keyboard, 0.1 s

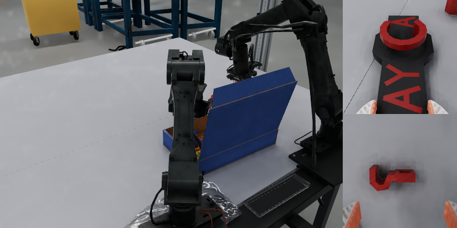R 285 558 1125, 20 97 11, 53 -1 -85, 66. L 131 608 1071, 56 42 72, 79 1 -61, 39. Camera 625, 0 51 86, 100 0 0

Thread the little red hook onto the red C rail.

R> d2 f2 w1 L> x10
